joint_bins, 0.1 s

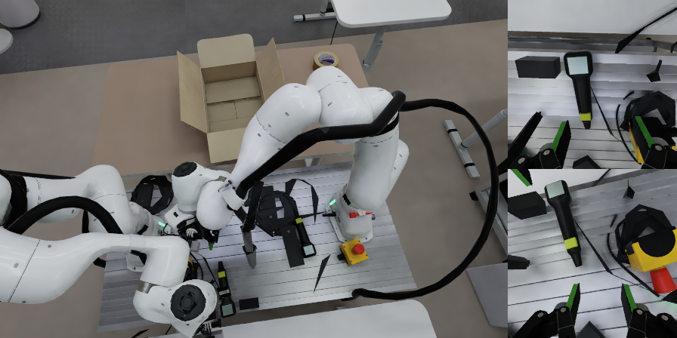R joints 48 26 48 -122 13 143 -87, -114 172 -6, -46 4 -89, 17 98 -5, 55. L joints -71 -34 -69 -153 -39 128 66, -279 148 17, 4 3 -100, -14 99 2, 78. Camera -304 -8 977, 43 -3 -90, -11 -99 -2

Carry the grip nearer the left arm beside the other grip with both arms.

127 132 130 128 127 127 120 162 132 128 122 129 126 131 133 226
